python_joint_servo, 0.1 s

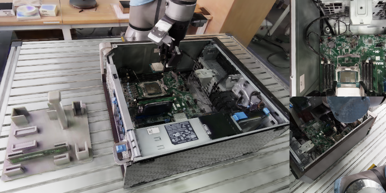R joints 64 -110 139 -119 -90 65, 324 -15 137, 0 -3 -100, 100 -1 0, 44. Camera 768 -270 512, -62 29 -73, 29 95 13
arm.servo_j([1.115, -1.917, 2.424, -2.086, -1.575, 1.126])
arm.gripper.move(0.044)

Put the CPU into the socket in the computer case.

arm.servo_j([1.106, -1.835, 2.468, -2.211, -1.575, 1.124])
arm.gripper.move(0.005)
